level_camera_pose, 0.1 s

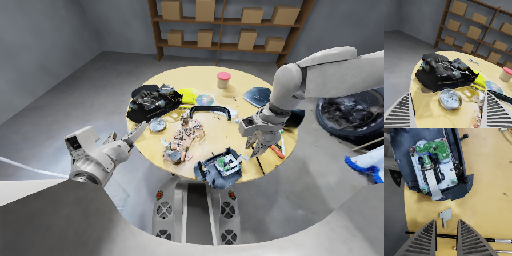R 245 514 306, 0 100 1, -19 -1 98, 36. L -230 397 328, 1 38 93, 94 -33 12, 119. Base. Head 0 50. Camera 572, 0 76 64, 100 0 0
R561628327500600501481499598036 L442599332501538593594467512119 B500500500 E500500

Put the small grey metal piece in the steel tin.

R561632326500600501480499598037
